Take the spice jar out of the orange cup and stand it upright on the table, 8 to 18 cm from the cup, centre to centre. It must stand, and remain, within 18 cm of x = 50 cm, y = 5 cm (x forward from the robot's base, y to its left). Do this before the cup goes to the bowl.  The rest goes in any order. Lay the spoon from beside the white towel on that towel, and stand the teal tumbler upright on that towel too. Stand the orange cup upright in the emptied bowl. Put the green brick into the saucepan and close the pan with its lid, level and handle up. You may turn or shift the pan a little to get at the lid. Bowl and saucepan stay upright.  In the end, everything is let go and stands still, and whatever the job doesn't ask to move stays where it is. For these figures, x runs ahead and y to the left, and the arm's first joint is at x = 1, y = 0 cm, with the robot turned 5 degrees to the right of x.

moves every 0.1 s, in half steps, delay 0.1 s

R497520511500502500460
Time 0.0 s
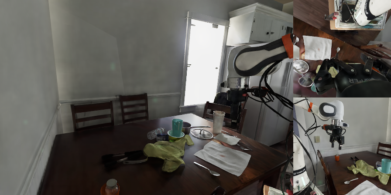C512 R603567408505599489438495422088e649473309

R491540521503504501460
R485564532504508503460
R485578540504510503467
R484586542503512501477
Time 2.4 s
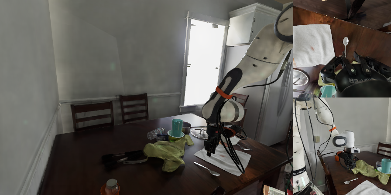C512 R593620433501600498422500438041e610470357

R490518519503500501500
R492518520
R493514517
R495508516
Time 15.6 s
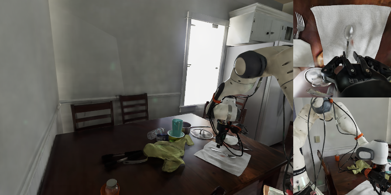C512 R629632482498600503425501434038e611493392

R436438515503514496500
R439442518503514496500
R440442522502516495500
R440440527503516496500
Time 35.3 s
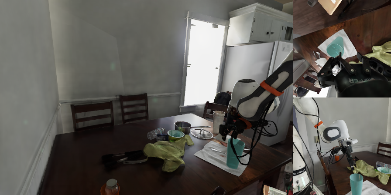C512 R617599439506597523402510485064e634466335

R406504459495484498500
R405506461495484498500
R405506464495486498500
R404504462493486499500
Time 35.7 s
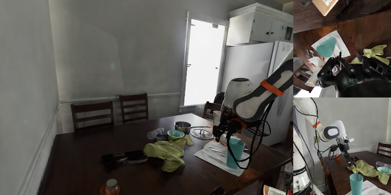C512 R603599432505597523404511475064e635466331

R404504462493486499500
R401504461491486500500
R401504461492486502500
R401506461491486500500
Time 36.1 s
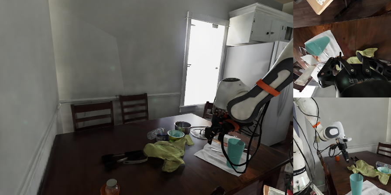C512 R591599428504598521406511468064e634466332

R402506463493486499500
R401506466493488499500
R400506469492488497500
R399508471492488497500
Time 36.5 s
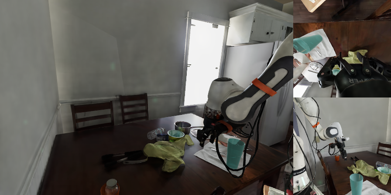C512 R578599422502598520409510460064e633466333

R398512472492486497500
R398514472491486496500
R398516472491486496500
R396516473491486496500
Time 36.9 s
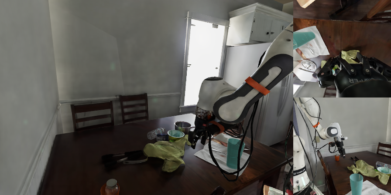C512 R565598416500598518412509453064e629465335

R395518471491486496500
R395518471491486496500
R394520470491484496500
R394520470490484494500
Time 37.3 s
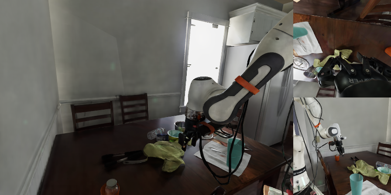C512 R552599412499599517416508446064e623465338

R394520470488484495500
R393520468488482495500
R393522468491480496500
R393524468491480496500
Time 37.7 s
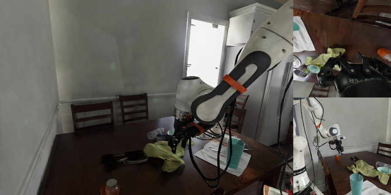C512 R537599407499599514421508440064e615466341

R392526466491480496500
R391526464488480495500
R390526462488480495500
R390528462488480495500
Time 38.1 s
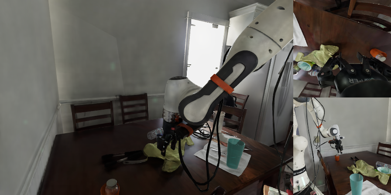C512 R524599402498599512426507433064e607467342

R389528461488480495500
R389530461488482495500
R388530459489482497500
R387532457489480497500
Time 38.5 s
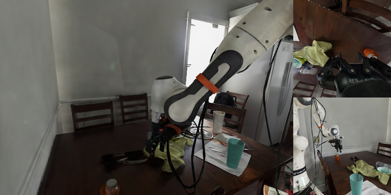C512 R512599398498599510431506428064e600469344

R388534454489480497500
R388534454488480495500
R388534454488480495500
R386536454488480495500
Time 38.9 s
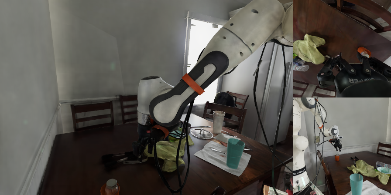C512 R497600393498600509438506422064e591473345

R385536452487480496500
R386538451487480496500
R386540449487480496500
R393540450487480496500
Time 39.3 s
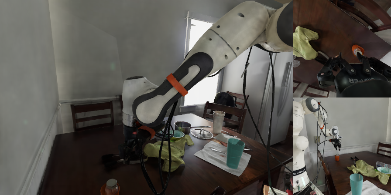C512 R484600389499600507444505417064e582477346

R413540458487484498500
R422538459487486498500
R432538461487488498500
R437536461489488497500
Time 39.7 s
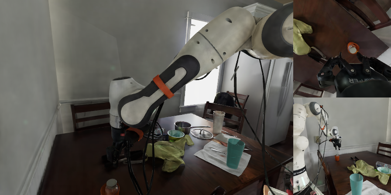C512 R475601386499600506448504414064e576481347

R447536462489490497500
R451536462489490497500
R456536464489490497500
R459534465487490498500
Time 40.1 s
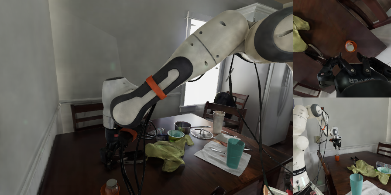C512 R470601385500600505451504413064e573484348

R461534464488492499500
R461534464488492499500
R463536463489492497500
R465536464489492497500
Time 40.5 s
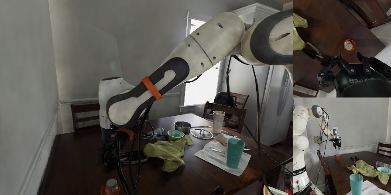C512 R467601384499600505452504412064e571485348

R471536466489492497500
R474536468490494498500
R480536470490494498500
R482534469490494498500
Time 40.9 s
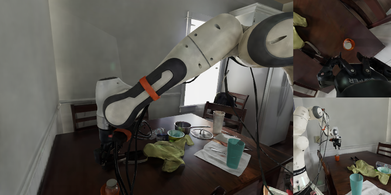C512 R465601383500600505453504412064e570486348

R482534469490494498500
R484530474490496498500
R487522484493498499500
R493510495
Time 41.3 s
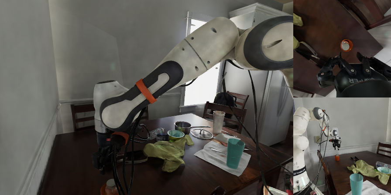C512 R464605380500600501455501411064e568488348

hold
R501494502
R503494501
R505496502
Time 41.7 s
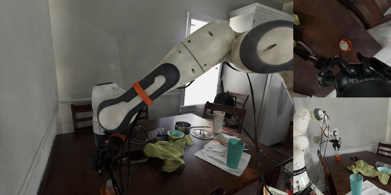C512 R462606379500600500455500411064e566490349

R507496501
R507498501
R507498501
R507498501
R506498499
R506498499
R505498497
R505498497
R514516502
R519534506
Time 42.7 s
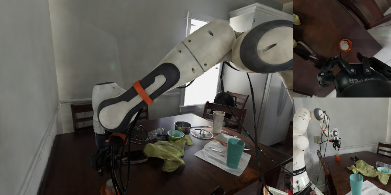C512 R463606380500600500455500411064e567489349

R521554509
R515564512
R504554512
R494554510503500505500
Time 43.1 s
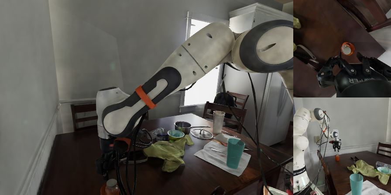C512 R468612380503600499455500411064e567489349

R486552507503500505500
R483550507503500505500
R481542507503500505500
R481538507503500505500
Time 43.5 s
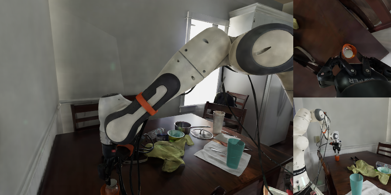C512 R469617380503600499455500411064e566491350

R480534508504500507500
R480534508504500507500
R481532507503500505500
R481534507
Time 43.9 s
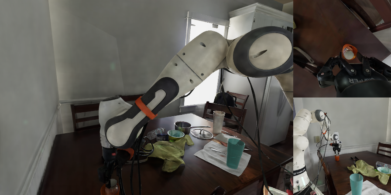C512 R469620380503600499455500411064e565492350

R480534508503500505500
R479528507503500505500
R479524507503500505500
R477518508503500505500
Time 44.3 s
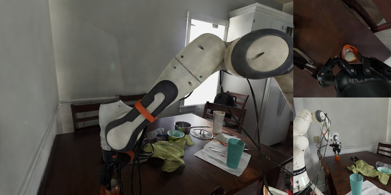C512 R470623380503600499455500411064e564493351

R477516508504500507500
R477516508504500507500
R481514507
R487512505
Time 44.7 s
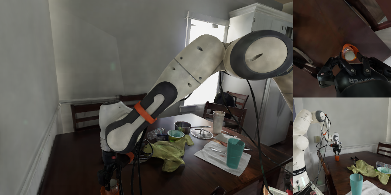C512 R468624381501600499455500411064e563494351

R490506503
R493500504
R495496503
R498496501
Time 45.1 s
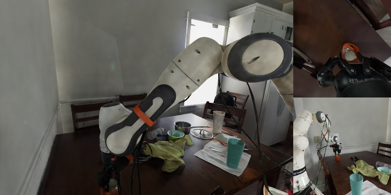C512 R467625381500600500455500411064e562495351

hold
hold
hold
hold
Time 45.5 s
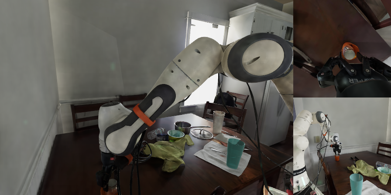C512 R466625381500600500455500411064e562495351

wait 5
R504500500499500498460
R504500500499500498460
R504500500499500498460
R504500500499500498460
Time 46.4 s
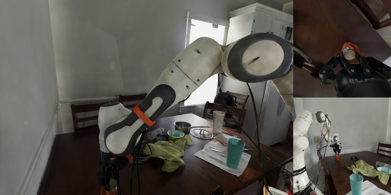C512 R466625381500600500455500411042e562495351

R503500501499500498460
R503500501499500498460
R503500501499500498460
hold
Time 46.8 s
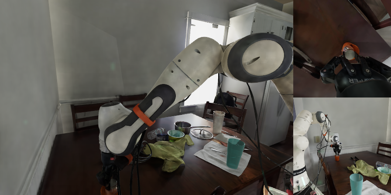C512 R467625381500600500455500411042e562495351

hold
hold
hold
R498480501
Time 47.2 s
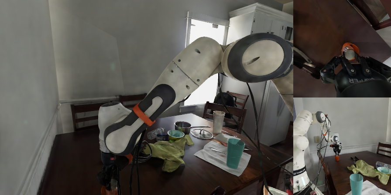C512 R467625381501600500455500411042e562495351

R498458501
R497424499
R496392500
R496378497
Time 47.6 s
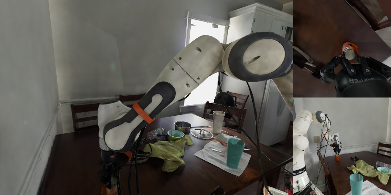C512 R467620382502600500454500411042e564493350

R498376496
R503396496
R503418496
R503450496
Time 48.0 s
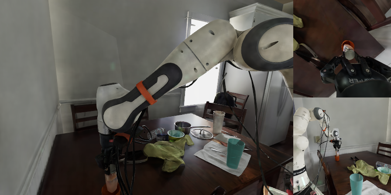C512 R466606382502600500454500411042e568488349

R501472497
R499484498
R499488498
R498488496
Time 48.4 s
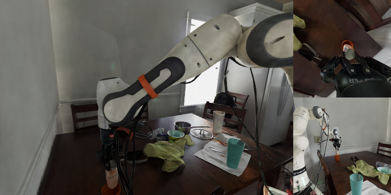C512 R467602382502600499454500411042e570486348

R498488496
R498490496
R498492496
R501496497
hold
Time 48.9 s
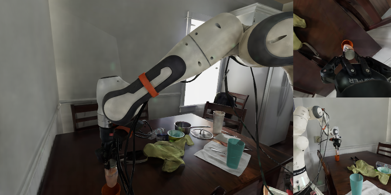C512 R466600382501600500455500411042e570486348

R504504498
R504504498
hold
hold
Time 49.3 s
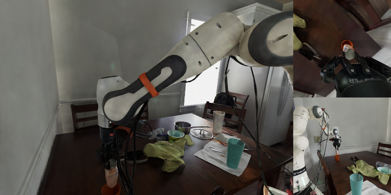C512 R467601381501600500455500411042e571486348

hold
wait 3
R519502506
R542502507
R566502511
